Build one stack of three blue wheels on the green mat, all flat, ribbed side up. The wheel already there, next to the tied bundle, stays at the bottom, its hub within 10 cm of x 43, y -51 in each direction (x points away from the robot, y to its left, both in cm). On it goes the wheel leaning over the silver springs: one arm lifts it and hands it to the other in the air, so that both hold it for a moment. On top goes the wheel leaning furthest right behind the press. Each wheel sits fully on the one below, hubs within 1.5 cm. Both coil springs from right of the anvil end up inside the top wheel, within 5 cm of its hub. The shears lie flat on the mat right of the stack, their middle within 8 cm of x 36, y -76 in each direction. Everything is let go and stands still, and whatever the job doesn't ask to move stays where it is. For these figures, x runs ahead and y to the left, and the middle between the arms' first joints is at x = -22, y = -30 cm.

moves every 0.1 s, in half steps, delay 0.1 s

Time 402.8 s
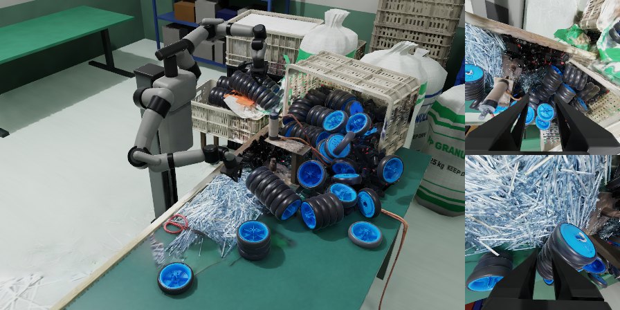C534 R507783619530595514552472581024e409734591 L537719734517598509531486594044e467663773

R500494529498484501500
R501496516499490498500
R498500515498490501500
R496500522498486501500
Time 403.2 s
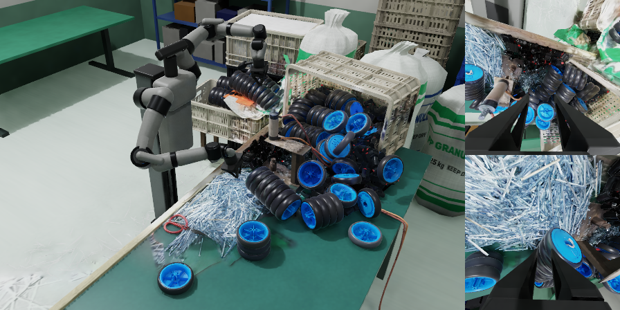C534 R507781624529594517543472586024e411734592 L537719734517598509531486594044e467663773

R498498530500484500500
R499498525498484499500
R499498523498486499500
R499500517498490501500
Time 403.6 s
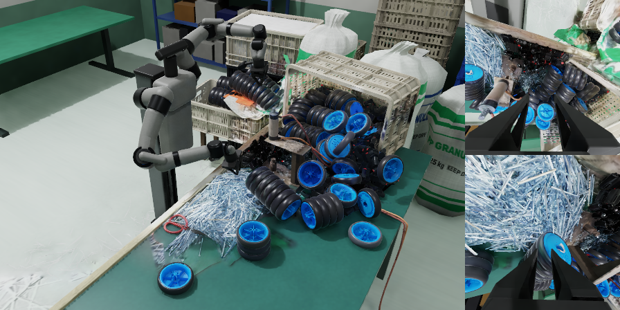C534 R507781630528594520534471590024e413735592 L537719734517598509531486594044e467663773

R498500515498490501500
R498500515498490501500
R498500515498490501500
R500500513496490501500
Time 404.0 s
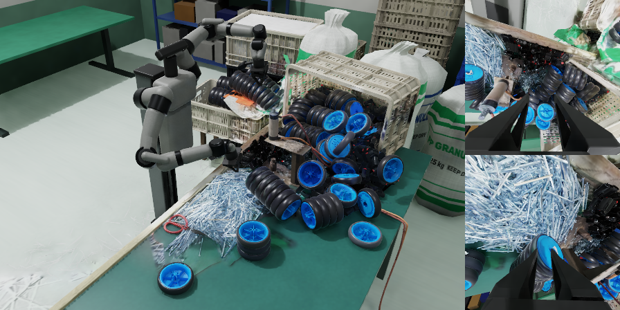C534 R506780634527594522527471592024e416735592 L537719734517598509531486594044e467663773

R499500511496490499500
R498500513498492499500
R499502511498494501500
R497502511498494501500
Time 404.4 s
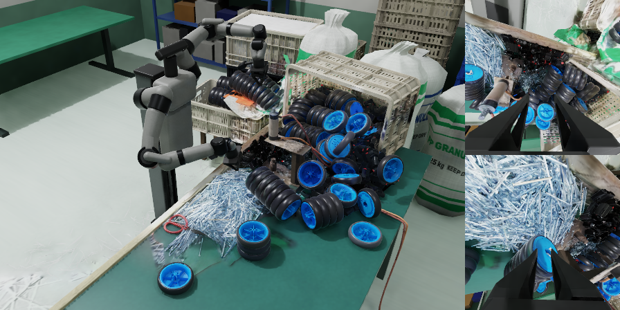C534 R506780636526594522522472593024e417735593 L537719734517598509531486594044e467663773

R498500507498494501500
R497502505498494501500
R498502507498494501500
R498502509
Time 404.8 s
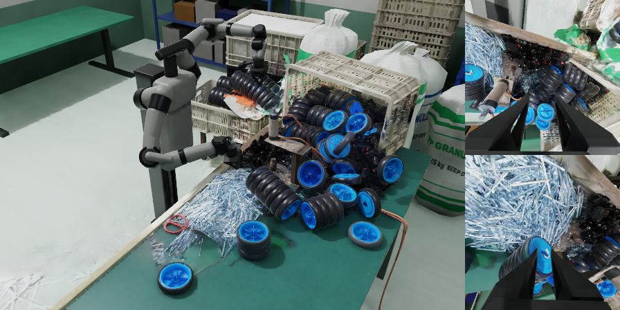C534 R506780638525594523518472594024e419735593 L537719734517598509531486594044e467663773

R498502507498494501500
R500500506498494501500
R500500506498494501500
R498500509498494501500
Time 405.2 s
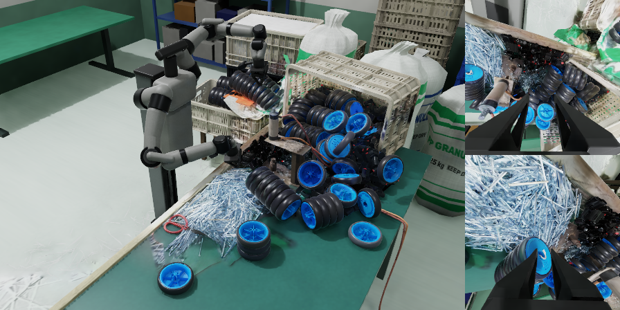C534 R506779640524594524514472595024e420735593 L537719734517598509531486594044e467663773

R498502507498494501500
R498502507
R499504502
R498504499
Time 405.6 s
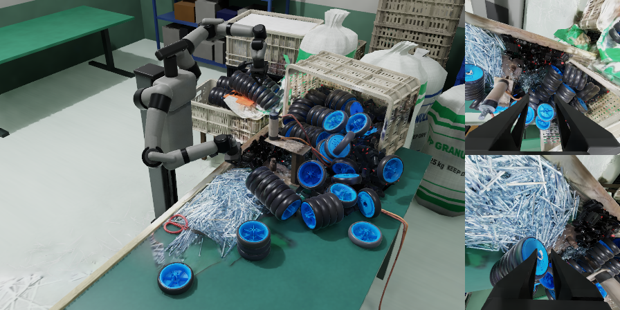C534 R506779642524594525511472595024e421735594 L537719734517598509531486594044e467663773

hold
R499502496
R499502498
R498502499
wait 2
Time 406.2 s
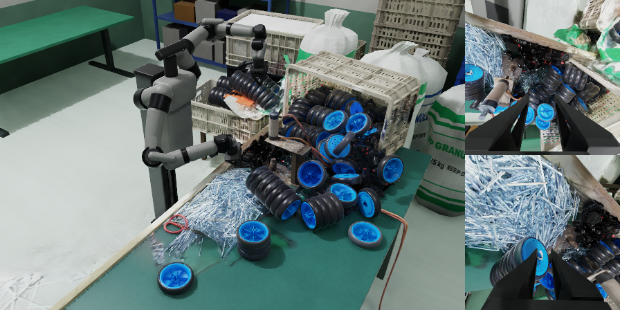C534 R506779642524594524511472595024e422735594 L537719734517598509531486594044e467663773

R506508505e505504503
R525522520502502501500e522510512
R549542539504506501500e545516524
R572556566506510500500e565520535
R584564585503508497500e581518547
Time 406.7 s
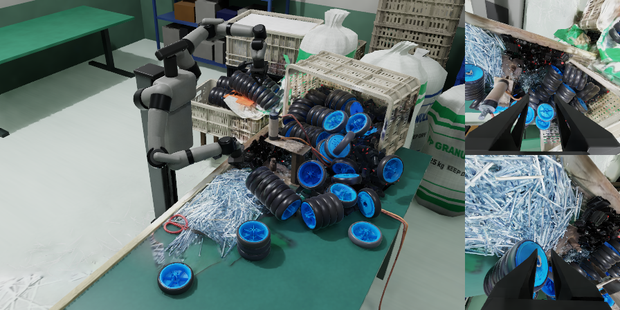C534 R512787646522595524515473595024e427737597 L537719734517598509531486594044e467663773

R588566599500502492500e590512556
R590562605494496487500e592504564
R587554601488492483500e591496567
R581538595487488477500e580488566
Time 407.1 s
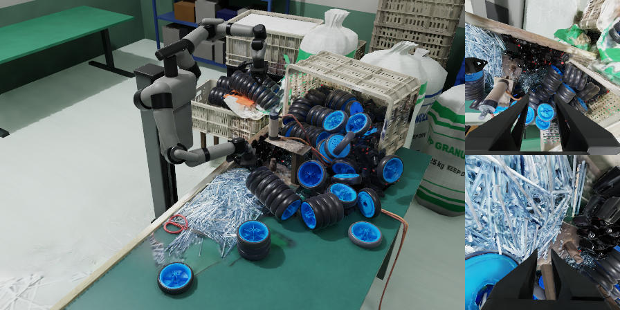C534 R527803664527594520515476596024e444739608 L537719734517598509531486594044e467663773

R570522581486486475500e568484559
R558508560489488478500e550484548
R539500538493492485500e532490530
R520494517498496494500e515494514
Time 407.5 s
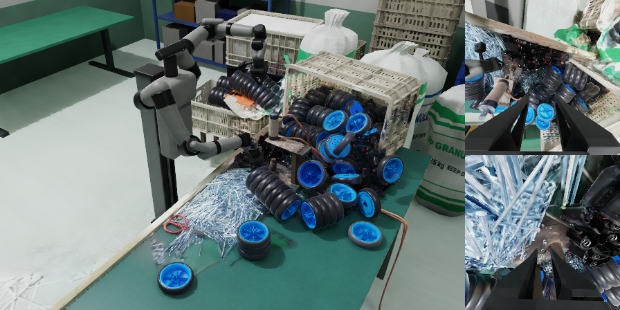C534 R539809678538591513504484599024e455737618 L537719734517598509531486594044e467663773

R506496505
R502498501
hold
hold
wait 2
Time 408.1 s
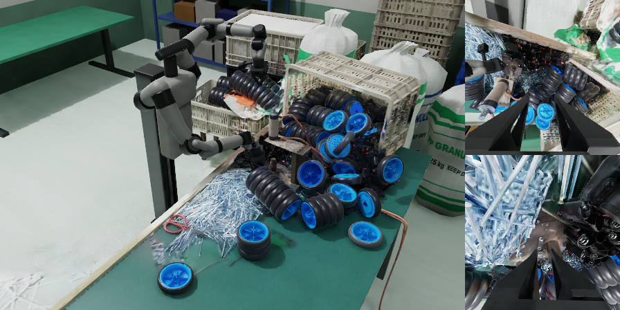C534 R540809679539591513503484599024e457737620 L537719734517598509531486594044e467663773

R504502501
R506506500
R506508500
R504506501500498500500
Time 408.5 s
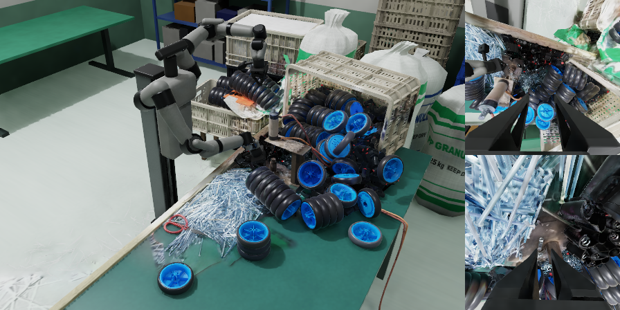C534 R541809679539591513503484599024e457737620 L537719734517598509531486594044e467663773

R504506501
R506506500
R506508500500498500500
R506506500
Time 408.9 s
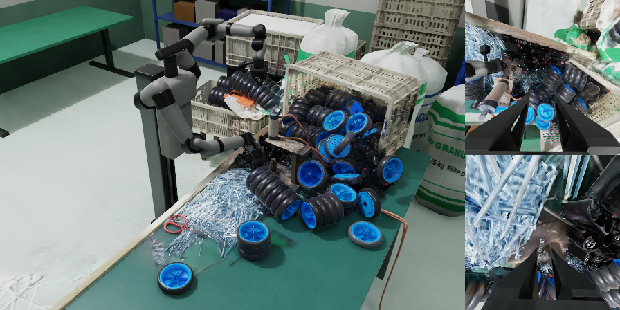C534 R542811679539591513501485599024e458737621 L537719734517598509531486594044e467663773

R506506500
R507506502500498500500
R506506500
R506506500
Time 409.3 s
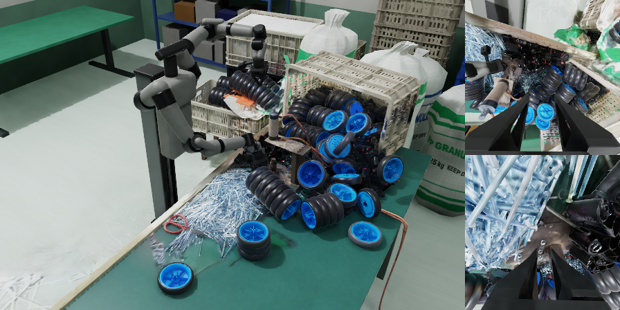C534 R543812679539591513500485599024e459736623 L537719734517598509531486594044e467663773

R506506500
R506506500500498500500
R507506502
R507508502
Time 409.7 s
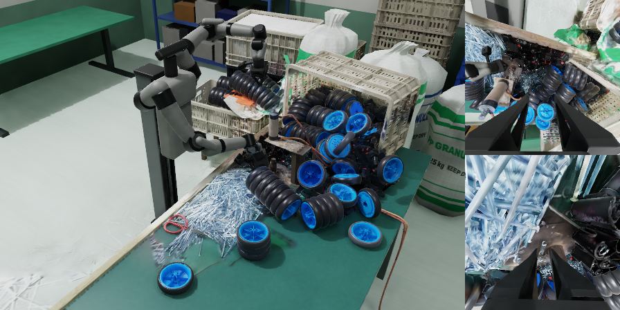C534 R544814678539591513499486599024e461736624 L537719734517598509531486594044e467663773

R507506502502498499500
R505506503
R504508501
R505508503
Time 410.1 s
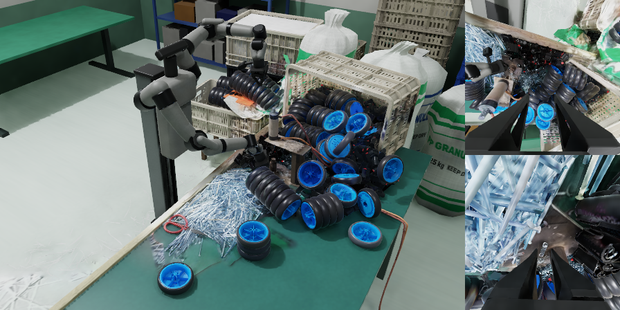C534 R545815678539591514498486599024e462736625 L537719734517598509531486594044e467663773

R505508503
R504506505
R503506503
R501506504
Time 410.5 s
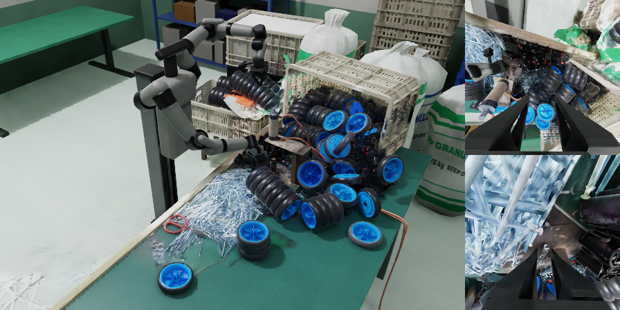C534 R546817678539591514497486599024e462736627 L537719734517598509531486594044e467663773

R501506502
R499504502
R500500500
hold
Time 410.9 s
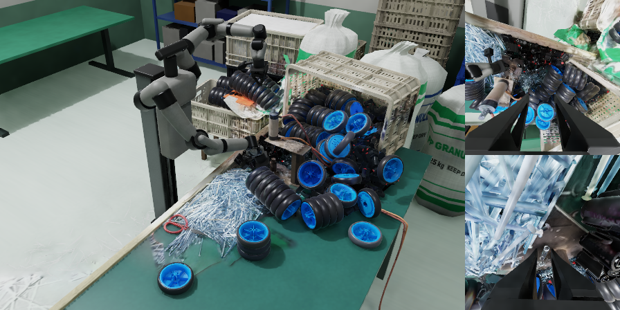C534 R546817678539591514497486599024e463736627 L537719734517598509531486594044e467663773

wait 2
R500500500500500500476
R501500502500500500476
R500500500500500500489
R498502501500500500492
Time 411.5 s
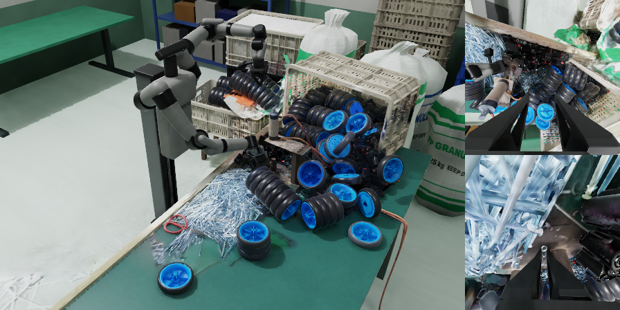C534 R546817678539591514497486599009e462736627 L537719734517598509531486594044e467663773

R498502501500500500492
R500500500500500500492
R490480501
R480458502
R471436488
R471426465500498500492
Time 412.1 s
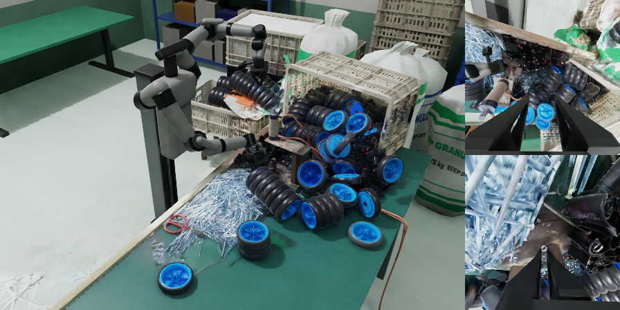C534 R544811680539591516497484599009e460735623 L537719734517598509531486594044e467663773

R472422433504498501492
R477422409506498500492
R480424398504498501492
R477424404507496502492
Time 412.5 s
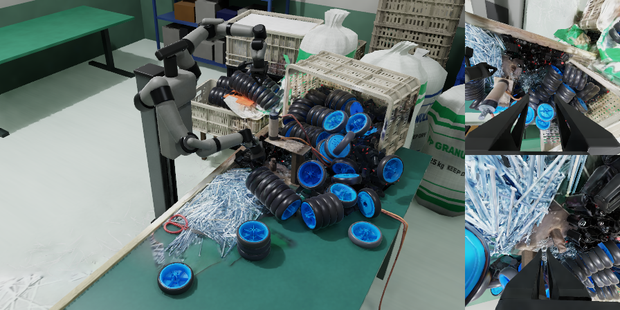C534 R538796669538590521495479598009e453729609 L537719734517598509531486594044e467663773

R480420412508496500492
R479416410510498499492
R477418411511498501492
R477418409509498502492
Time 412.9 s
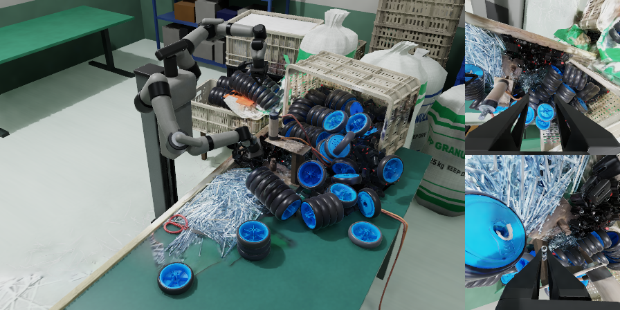C534 R534780652537588529493471595009e445719598 L537719734517598509531486594044e467663773

R480426418506498500492
R481432430506496500492
R487462462
R496484487
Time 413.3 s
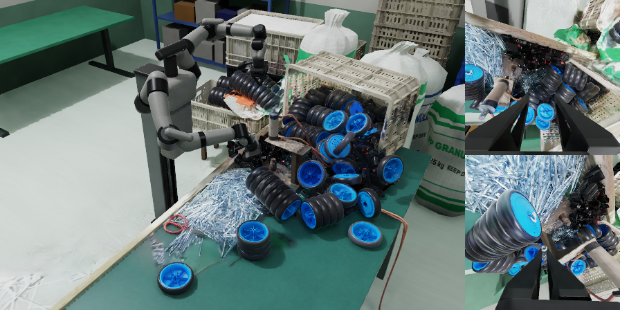C534 R531767638536586535491466594009e439710592 L537719734517598509531486594044e467663773

R499496502
R497498505
R497500505
R497498505
R497498505
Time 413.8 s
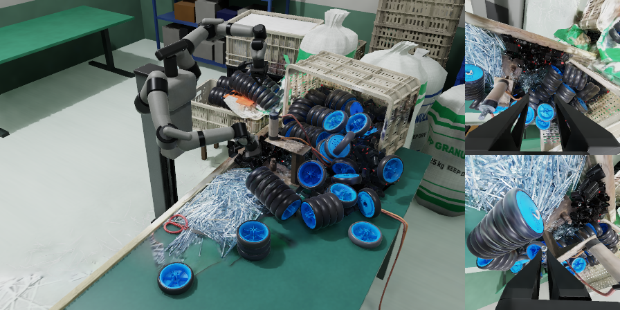C534 R531765636537586535492466594009e438709591 L537719734517598509531486594044e467663773

hold
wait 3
R511512466496510499492e495504497
R530542378485532498492e488508495
R536580266473558500492e481514493
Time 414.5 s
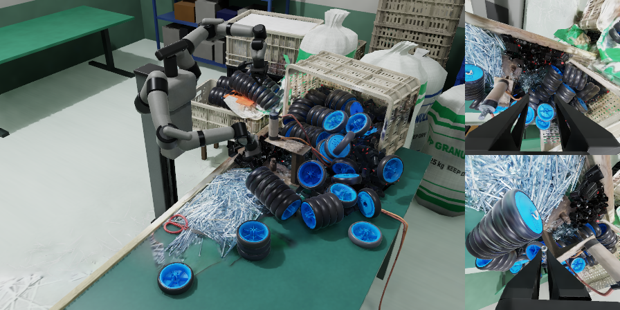C534 R532766634538587533494467594009e438709591 L537719734517598509531486594044e467663773

R509608176462578505492e474518489
R485574289475550507492e481512493
R454568307476544509492e484514494
R445562304473544506492e486514496
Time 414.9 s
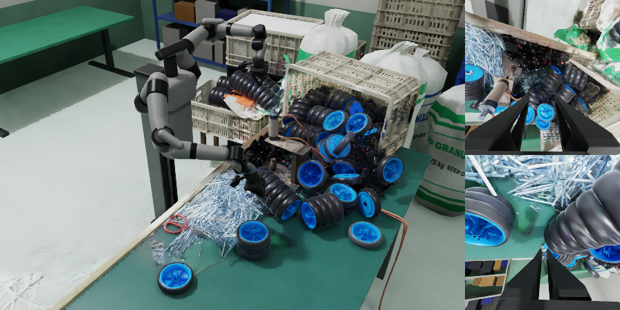C534 R533781585542591498533487594009e434711590 L537719734517598509531486594044e467663773

R432558309475542507492e484512494
R448536411490520507492e486508496
R492510488
R508498506
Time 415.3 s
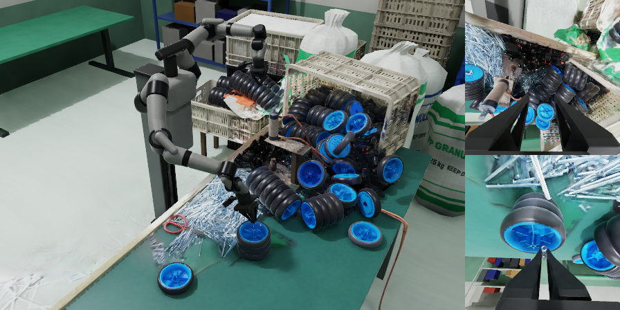C534 R523790558535591478552501586009e432713589 L537719734517598509531486594044e467663773

R504498501
hold
hold
hold
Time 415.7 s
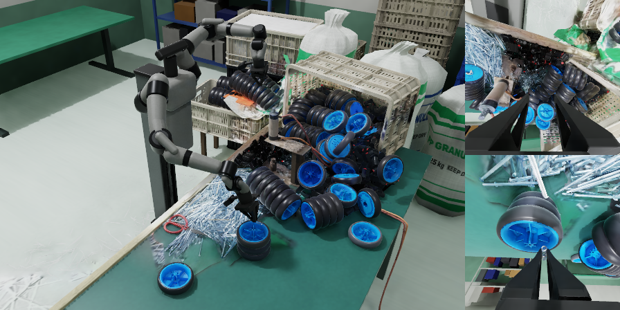C534 R524790559536591478551500586009e432713589 L537719734517598509531486594044e467663773

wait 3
R501512498
R502524499
R502532501
R499538504
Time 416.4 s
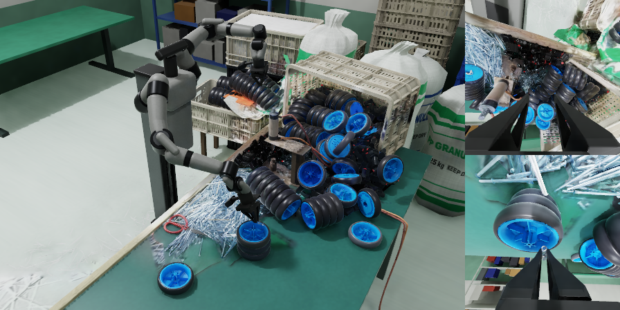C534 R525791559536590477551501586009e433714590 L537719734517598509531486594044e467663773

R501534502
R502526501
R501522502
R501516502
